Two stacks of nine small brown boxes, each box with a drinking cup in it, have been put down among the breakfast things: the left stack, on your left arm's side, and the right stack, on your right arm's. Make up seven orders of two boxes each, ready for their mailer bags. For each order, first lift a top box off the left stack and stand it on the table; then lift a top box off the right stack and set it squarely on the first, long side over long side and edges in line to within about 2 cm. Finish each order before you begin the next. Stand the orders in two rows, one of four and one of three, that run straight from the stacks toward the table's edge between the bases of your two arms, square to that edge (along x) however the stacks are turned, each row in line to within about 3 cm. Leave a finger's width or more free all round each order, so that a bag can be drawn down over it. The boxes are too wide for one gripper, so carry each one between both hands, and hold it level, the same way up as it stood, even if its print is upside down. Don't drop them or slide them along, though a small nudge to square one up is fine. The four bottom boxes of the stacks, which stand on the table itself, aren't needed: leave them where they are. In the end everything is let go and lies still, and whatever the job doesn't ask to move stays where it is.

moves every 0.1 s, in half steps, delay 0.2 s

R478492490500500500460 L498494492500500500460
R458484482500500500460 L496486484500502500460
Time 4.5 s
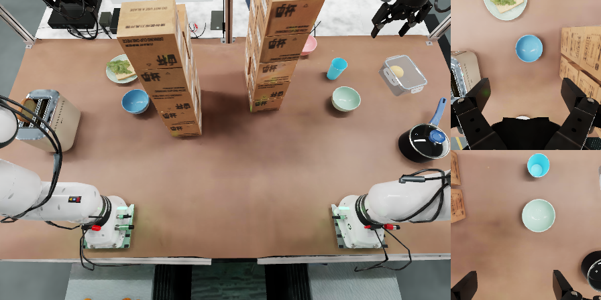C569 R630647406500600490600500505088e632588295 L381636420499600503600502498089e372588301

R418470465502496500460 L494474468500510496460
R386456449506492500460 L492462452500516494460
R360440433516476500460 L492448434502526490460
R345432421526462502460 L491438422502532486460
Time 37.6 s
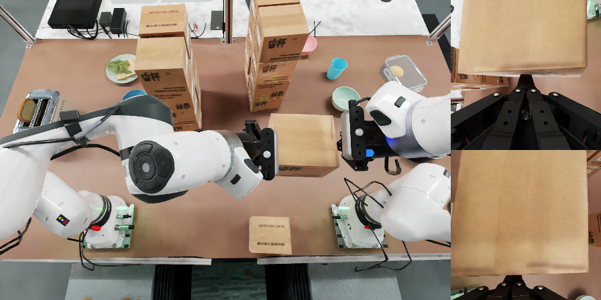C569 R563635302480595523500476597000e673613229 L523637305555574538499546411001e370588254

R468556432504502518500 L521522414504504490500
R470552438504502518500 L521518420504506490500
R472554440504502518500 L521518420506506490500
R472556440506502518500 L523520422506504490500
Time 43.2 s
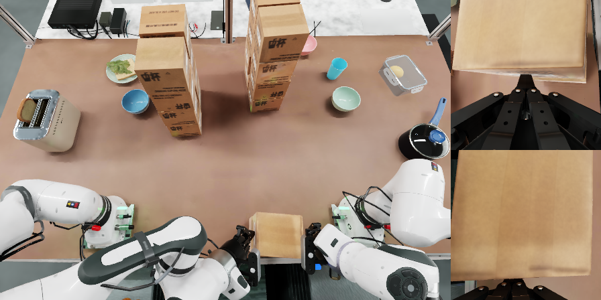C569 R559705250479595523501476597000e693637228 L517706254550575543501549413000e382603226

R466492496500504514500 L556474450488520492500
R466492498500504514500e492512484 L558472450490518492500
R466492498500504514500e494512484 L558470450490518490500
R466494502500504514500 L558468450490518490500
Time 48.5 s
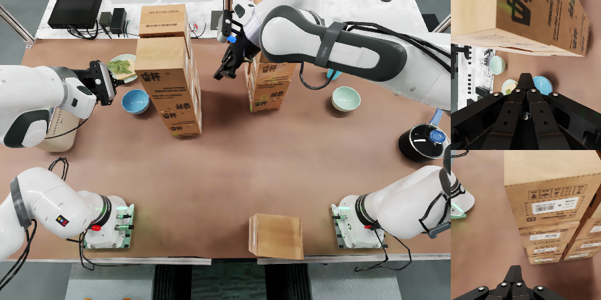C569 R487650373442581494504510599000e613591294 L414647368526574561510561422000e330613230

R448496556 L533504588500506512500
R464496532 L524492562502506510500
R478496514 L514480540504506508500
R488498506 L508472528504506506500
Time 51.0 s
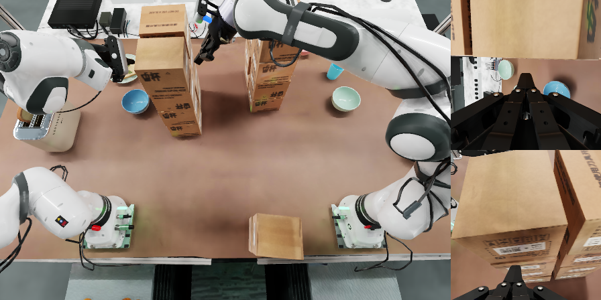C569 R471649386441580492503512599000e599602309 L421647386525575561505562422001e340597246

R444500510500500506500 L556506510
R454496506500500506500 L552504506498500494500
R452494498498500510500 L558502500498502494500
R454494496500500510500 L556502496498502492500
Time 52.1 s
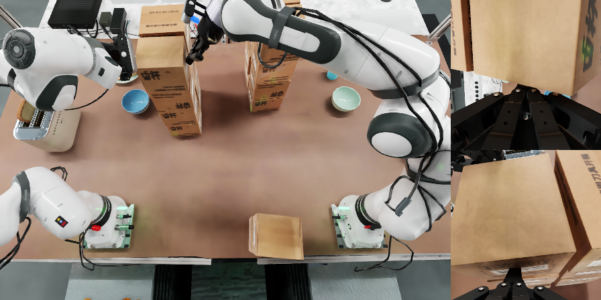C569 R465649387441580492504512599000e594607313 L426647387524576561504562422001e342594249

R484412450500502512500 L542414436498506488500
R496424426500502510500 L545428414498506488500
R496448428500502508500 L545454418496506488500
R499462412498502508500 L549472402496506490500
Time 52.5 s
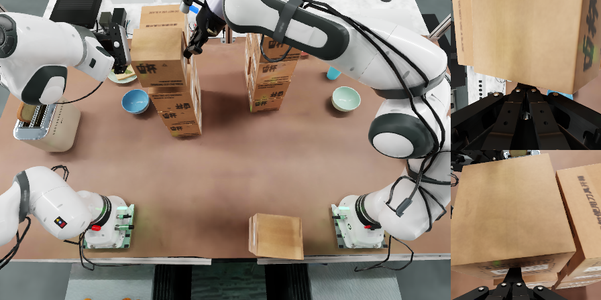C569 R465640385439579493504512599000e595606312 L425637386525575561505562422001e340596248

R501470402498502510500 L551484390496504490500
R501474396498502510500 L551492382496504490500
R503476386498502512500 L549496374496504490500
R505476380496502514500 L549496368496504488500
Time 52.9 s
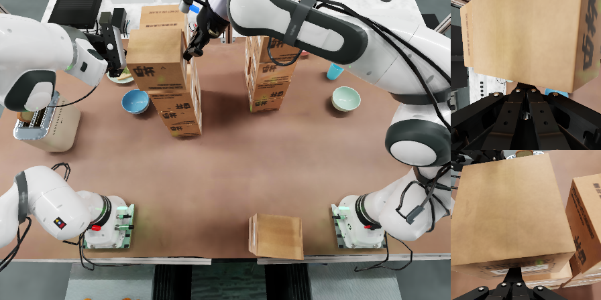C569 R467634375440580493504512599000e599599304 L428631375525575561504563422001e335601243

R503478382496504514500 L547498372496504488500
R505482382496504514500 L547502372496506490500
R507486380496504514500 L545506372496506490500
R505488388496504514500 L543508378496506490500
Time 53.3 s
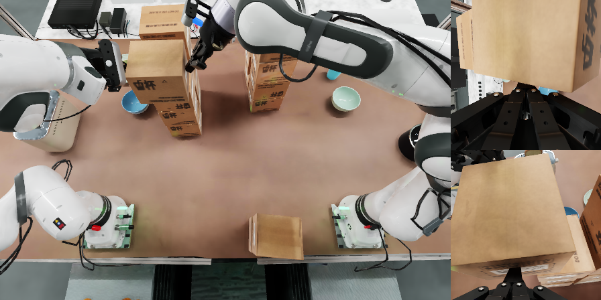C569 R469633363440579493504512599000e605594297 L430629363526575561504563422001e331606237

R507492388498504514500 L543512378496504490500
R507496388498506514500 L543516376496504490500
R507498394498506512500 L541518384496504490500
R509502392498506512500 L539522382496504490500
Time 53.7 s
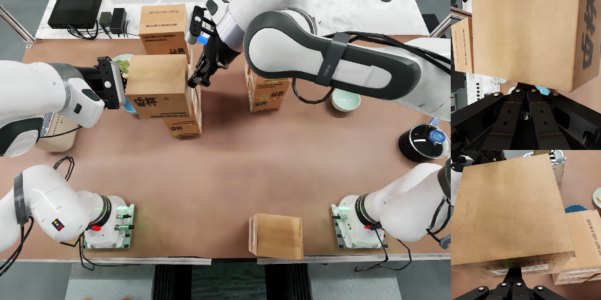C569 R472632349439579492504513599000e612590288 L432629349527575561503563422001e327613233

R509504392498504512500 L539526382496504490500
R509506398498504512500 L535528388496504490500
R509512398498504512500 L533532386496504490500
R509516398500504510500 L531538386496502490500
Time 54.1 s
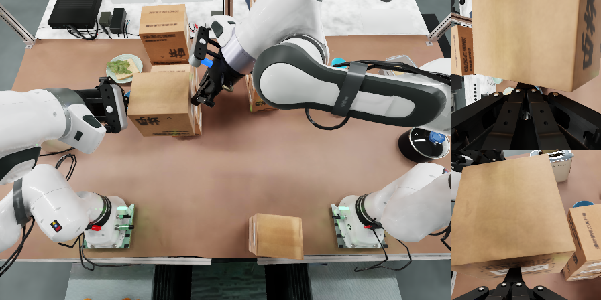C569 R475633335439579493505513599000e619587280 L435631336527575561502562422001e322619231

R509518406500504510500 L529538394496502490500
R509524408502504506500 L527544394496502490500
R509532410504502504500 L525550396498502490500
R509532420504502502500 L523550404498502490500
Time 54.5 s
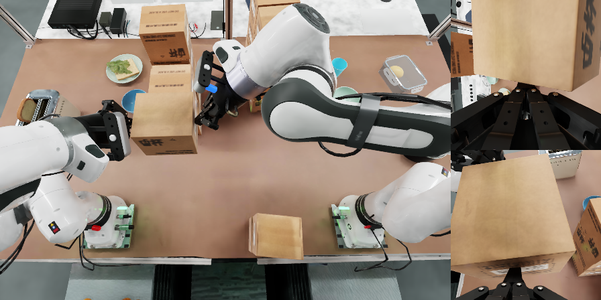C569 R477637322440580493505513599000e624586274 L437634323527575560502562422001e318625230

R509540422506502502500 L521556406498502490500
R508542426506502500500 L521560410498502490500
R506542434506502500500 L519560416498500490500
R504540442506502500500 L518556426498500490500
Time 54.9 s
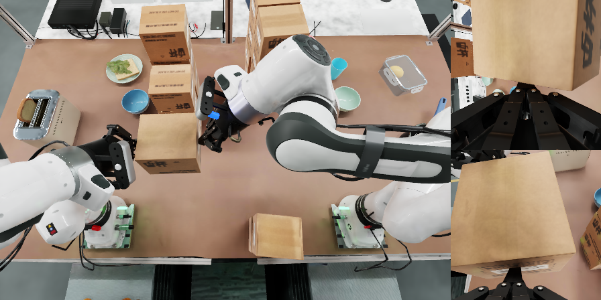C569 R479643310443582492505513599000e627586270 L439641310528575560502562422001e314630230

R502534454506502502500 L516550438498500490500
R500526464506502504500 L514542450496500490500e476530510
R498520472506502504500 L514536458496500490500e480522512
R496512478506504506500 L514530464496500490500
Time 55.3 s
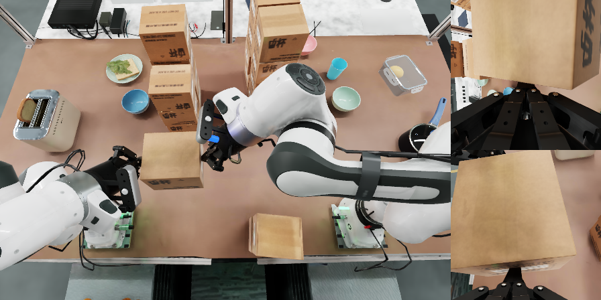C569 R481651300447584492504512599000e628586268 L441648301528574561502563422001e310634232

R496508480506504506500 L512528468496500492500
R494506484504504506500 L512524472496500492500
R494506486504502508500 L514524474498500492500
R494506486504502508500 L512524474498500492500
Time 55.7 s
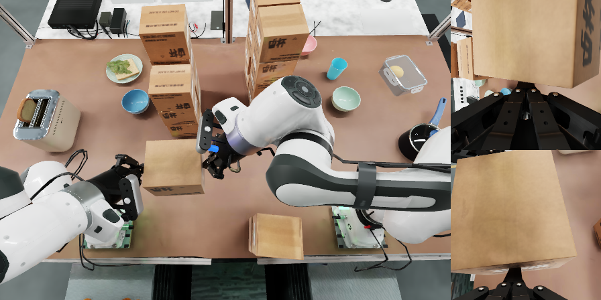C569 R481654297449585492504512599000e628586267 L441651298528575560502562422001e308634234

R492506486504502508500 L512524474498500490500e488514506
R492502488504502508500 L512520478496500490500e488512508
R492498490504504508500 L512516482496500490500
R490494494504504508500 L512512486496500492500
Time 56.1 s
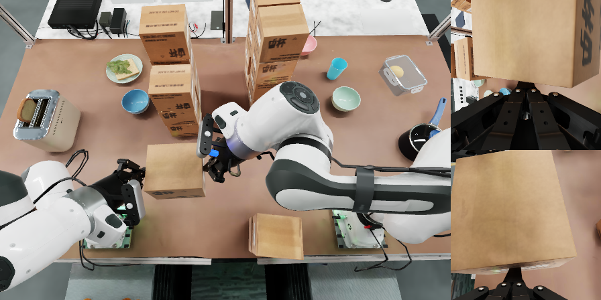C569 R481656296450586491504512599000e628586267 L441653296528574561502563422001e307635235

R490492498506504510500 L512508490498500492500
R490492500506502510500 L514508492498500492500
R490492500506502510500 L514506492498500492500
R492490500506502510500 L514506492498500492500
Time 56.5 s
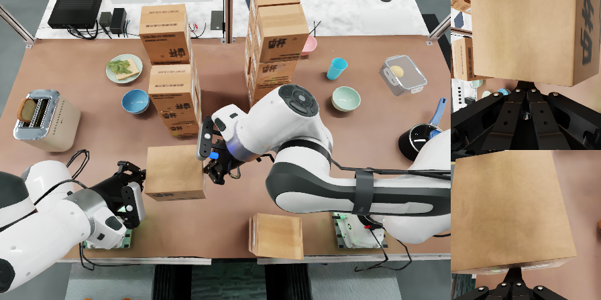C569 R482657295450586491504512599000e628586267 L441654295529575560502562422001e306635236

R492490500506502510500 L514506492498500492500
R492490500506502510500 L514506492498500492500
R492492500504502510500 L514506492498500492500
R492492500504502510500 L514506492498500492500
R492490500504502510500 L514506492498500492500
R492490500504502510500 L514506492498500492500
R492504488504502508500 L514520482498500492500
R492518478504502504500 L516534472498500492500
R492542460504500502500 L520556456498500492500
R490560448504500498500 L524574446498500492500
R488554456 L524566454498500492500
R484560458502498498500 L528570456496500492500
R482566458502498498500 L530576456494500494500e502484510
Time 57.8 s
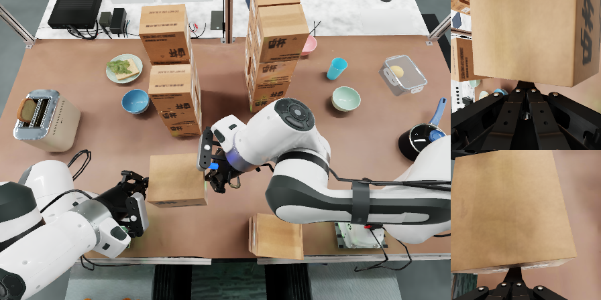C569 R483662289453588491504512599000e628586266 L442660289529574561502563422001e305636237

R480572458502498498500 L534582452494500494500e506474510
R480578452500498498500 L536592446494502496500
R480580450500498498500 L536600442492502496500
R480574454500498498500 L536596444492502496500
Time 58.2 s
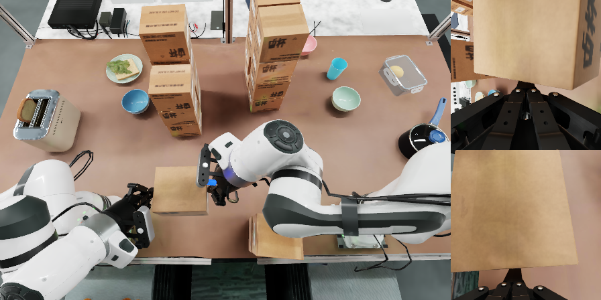C569 R484672283458590491503511599000e625586267 L443670284529574561503563423001e304636239

R478572454500498500500 L534596446492502494500
R478572454500498500500 L532596446492500494500
R476568456500498502500 L530590450492500494500
R474570454500498502500 L530592452492500494500
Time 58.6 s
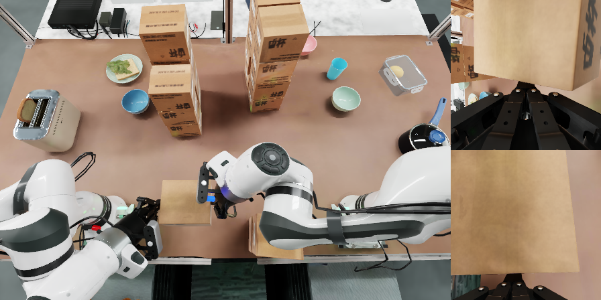C569 R485685275465593490502511599000e621587269 L445682277529574561502563423001e305632241

R474572454498498504500 L530594454492500494500
R474568456498498504500 L530590456492500494500
R474570456498498506500 L530590458492498494500
R474572456498498506500 L532590458492498496500
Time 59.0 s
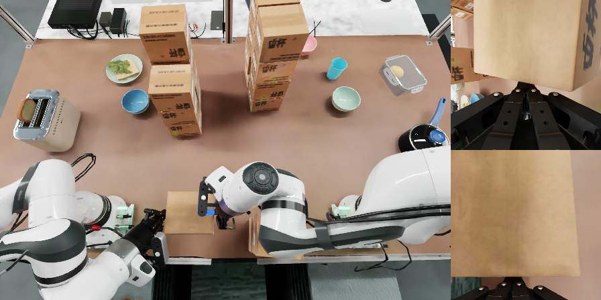C569 R487697269471595490501511599000e615588272 L446694270529574561501563422001e308627240

R474568458496498506500 L534586462492496496500
R474570458496500506500 L536588460492496496500
R472572458496500508500 L536590456492496496500
R472568460496500510500 L536584456492496496500e576480433
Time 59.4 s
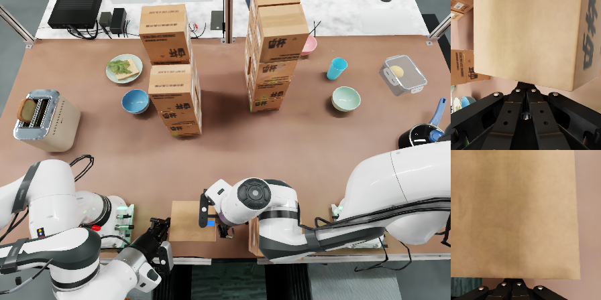C569 R488709263474596490500511599000e608590276 L447706265529574561501563423001e314622237

R470572464496500512500 L534588456492496494500e578486433
R468570468496500512500 L534586462492494494500
R466562476496500514500 L532576468492496494500
R464552478496500514500 L530568472492496494500
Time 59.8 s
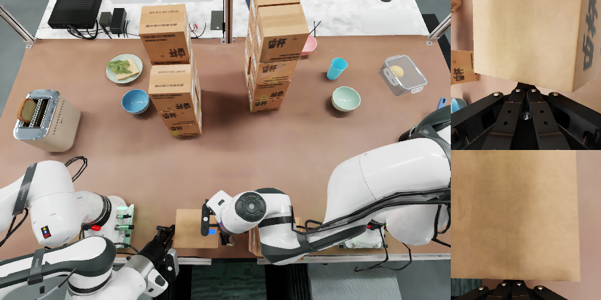C569 R489722257477597490500510599000e600593280 L449719260529574561500563423001e322619231

R464540480496500514500 L530558476490496492500
R464530482496500514500 L530550480492496492500
R464514486496500514500 L530534484492496492500
R462506488496500514500 L528528488492496492500
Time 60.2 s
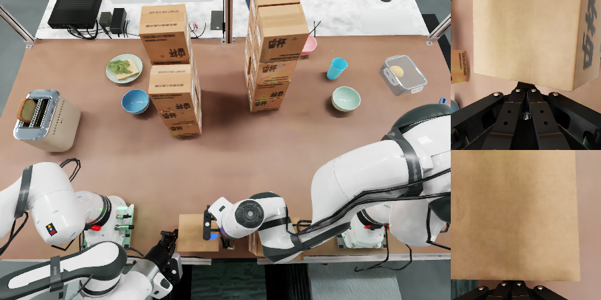C569 R490733254477597490500511599000e593597282 L449730256528574561500563423001e330618225

R462500490496500514500 L528524492492496492500
R462498492496500514500 L526522494492496492500
R462494494496502514500 L526518494492496492500e520518474
R462494494496502514500 L526518496492496492500e520518474
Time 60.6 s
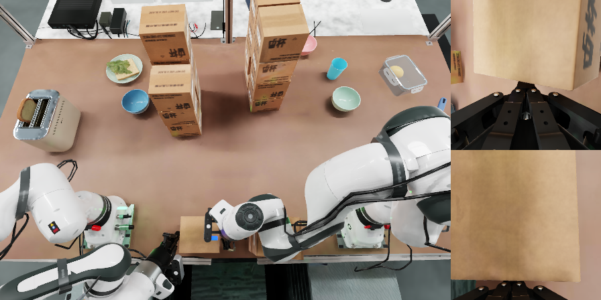C569 R490737253477597489500511599000e590598282 L449734255528574561500563422001e333618222

R462496494496500514500 L528518496494496492500
R466498494496500512500 L530518500496498492500
R468500494496500512500 L532514502496498492500
R470500494496500510500 L534510502496498490500
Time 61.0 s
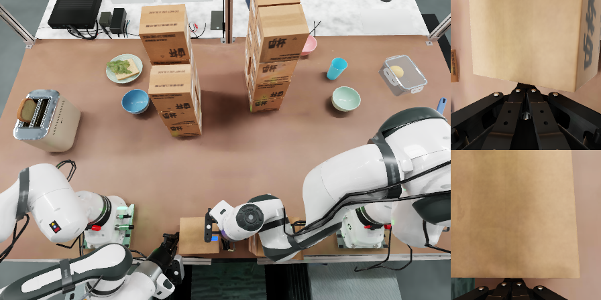C569 R490739253476596489500511599000e588599282 L449737254527575560501562422001e334619221

R472500494496500510500 L534506500494496490500
R474500494496500510500 L532506500494496490500
R476500494494502510500 L532504500494496490500
R476500494494502510500 L530504500494498490500
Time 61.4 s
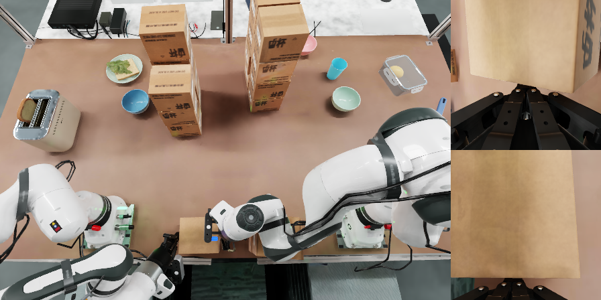C569 R489739253475596490499511599000e588599282 L448738254527575560500562422001e335619220

R476500494494500510500 L530504500494498490500
R476500494494500510500 L530504500494498490500
R476500494494500510500 L530504500494498490500
R476500494494500510500 L530504500496498490500
R476500494494500510500 L528504500496498490500
R476500494494500510500 L528504500496498490500
R476500494494500510500 L530504500496498490500
R502508496496500504500 L508508504494494496500
R530514496498500498500 L484514508494490502500
R550506496498498490500 L466504506494490502500
R568496498498498482500 L446494506494492502500
R566462498498498482500 L442466506494492502500
R560428504498496486500 L442440510494492500500
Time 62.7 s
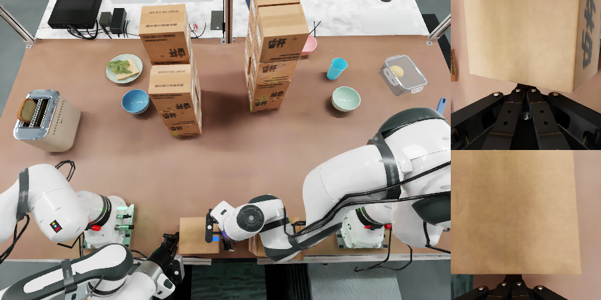C569 R492740253478597490500510599000e589599282 L448738254527575560500562422001e334619221

R548388532500496494500 L456408528496492500500
R544366558 L474382544498494498500
R549356598504496502500 L497360576
R559358624506496502500 L515344600506498496500
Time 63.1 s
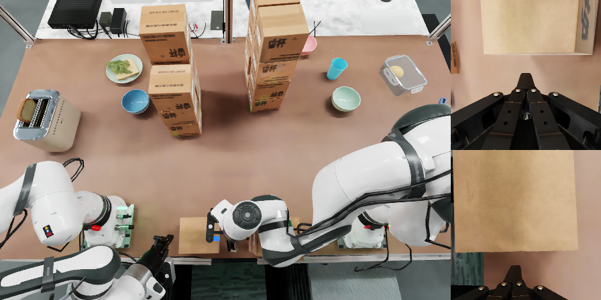C569 R496732253485598487502513599000e596595281 L441729252525578558501559420001e324616231

R571370644506496502500 L527342622508500494500
R579382649506496502500 L533344636508500494500
R587396651506498502500 L539356646506498494500
R593404649 L541366652506498494500
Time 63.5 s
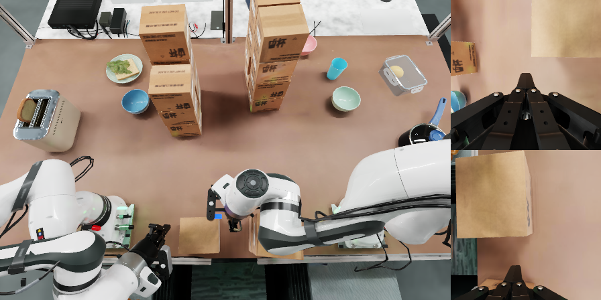C569 R499710270486598488501513599000e613588274 L444709263524579557500559419001e316617240

R601412645 L547380658502496494500
R607416639500496504500 L553392662500494492500
R615422633500496506500 L561402662496494490500
R619426627500496508500 L565410660492494490500
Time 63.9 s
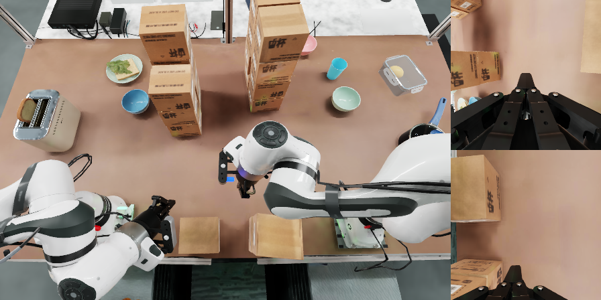C569 R509694294487599490501510599000e625586268 L452689282527578556501559419001e315621237

R625432621502496510500 L569420658490494492500
R629436615504494512500 L575432652486494492500
R633440613506494512500 L583446651480494494500
R635444613506494512500 L591456651476496494500
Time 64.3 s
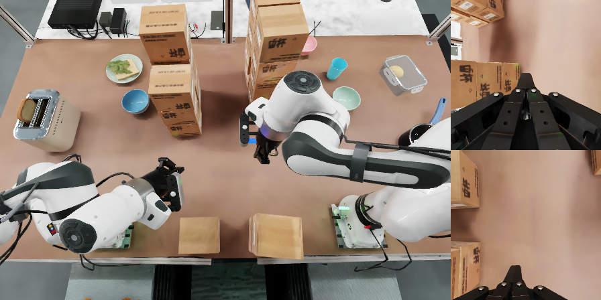C569 R526680320484598491501510600000e636587264 L462671308533576555507557418001e329614229

R637448613508492510500 L595464655474496494500
R637452615510492510500 L599468659474496494500
R633454615510492510500 L599472663474494494500
R627452617510492510500 L599474665474494492500
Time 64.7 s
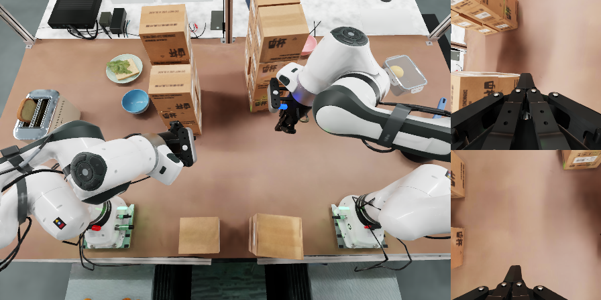C569 R542671337480598493501508600000e642587261 L472663327536579550511550414001e346602234

R619448619510490510500 L599474669476496492500
R613444625510490510500 L597474669478496492500
R603444631510490510500 L597476671478498492500
R593446639510490510500 L595478671480498492500
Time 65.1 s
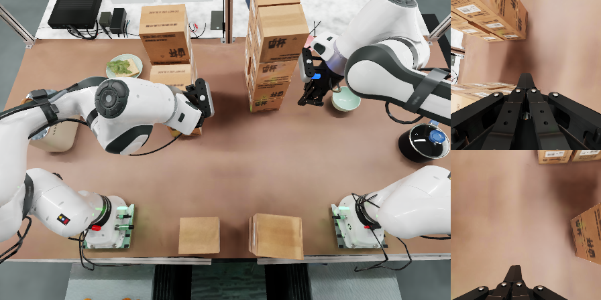C569 R561664357475597497500503600000e645588260 L484656350539582543515540410001e363589252

R577452653508490508500 L593482671480498492500
R565456664506490506500 L591486671482498494500
R545462676504490504500 L589488671484498496500
R527466686504490504500 L589488673488500498500
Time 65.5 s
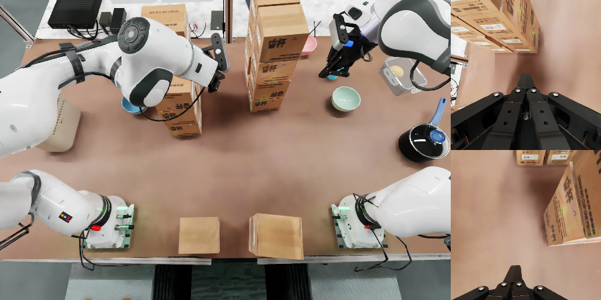C569 R577654378469595503499497600000e644587265 L495651375543582538519533407001e377585274

R497476680502490506500 L583492663490500500500
R473486672502490506500 L577496655490502500500
R459500638500490506500 L563504628492500500500
R453506608500490506500 L551508604492500500500
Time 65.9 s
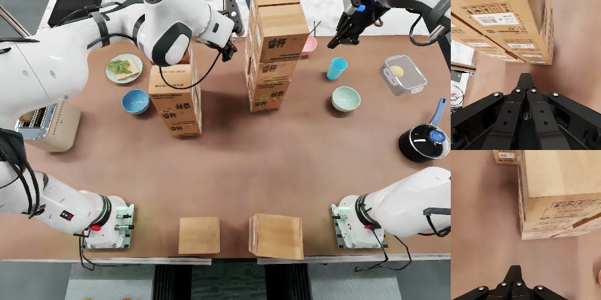C569 R584648402468595506498494600000e636586282 L506648399543583536520530407001e388589296

R462506566500490506500 L534510564494500500500
R476500536500490508500 L522508532494502500500
R486494514500490508500 L512506512
R492492504500492510500 L506504500
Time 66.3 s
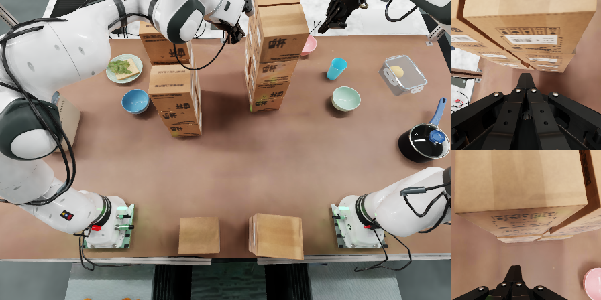C569 R579649418469595505497494600000e627589297 L512648414544583535520529406001e395596309

R494492502500492510500 L504506496
R494496500500492510500 L504508494
R496500502500494506500 L506508496
R496502502 L508508498
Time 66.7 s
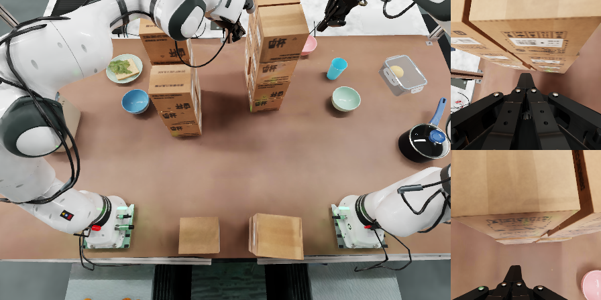C569 R578648419468595505496494600000e626590298 L512648415543583534520528406001e396597311

R494502500 L506506500
R492504500 L504504502
R494502500
hold
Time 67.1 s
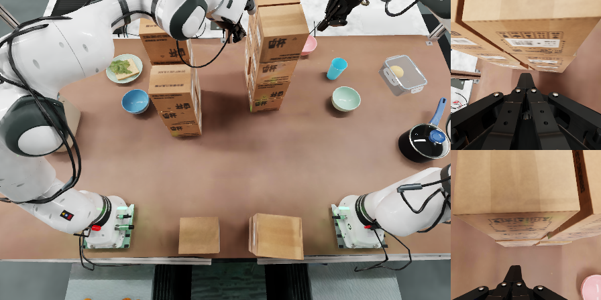C569 R578648419466594504494493600000e626590299 L513649414543584533519527406001e396597312

hold
hold
hold
hold
